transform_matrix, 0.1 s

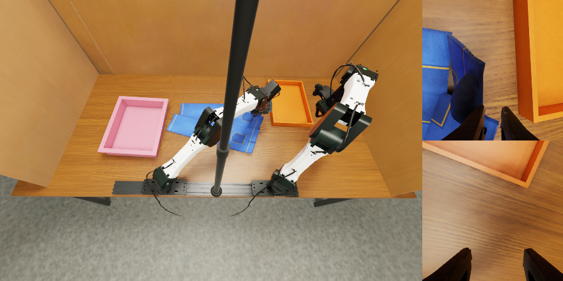R 311 -469 199, 11 -7 -99, 34 -93 10, 40. L 401 -232 100, 40 -36 -85, -11 -93 34, 15. Camera -177 48 854, 46 -1 -89, 1 -100 2
right matrix: 0.933 0.343 0.109 0.311 0.351 -0.934 -0.066 -0.469 0.079 0.100 -0.992 0.199; gripper: 0.040
left matrix: 0.911 -0.113 0.397 0.401 0.039 -0.934 -0.356 -0.232 0.411 0.340 -0.846 0.100; gripper: 0.015

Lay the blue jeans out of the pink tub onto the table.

left matrix: 0.897 -0.125 0.425 0.401 0.062 -0.915 -0.399 -0.255 0.438 0.385 -0.812 0.100; gripper: 0.031
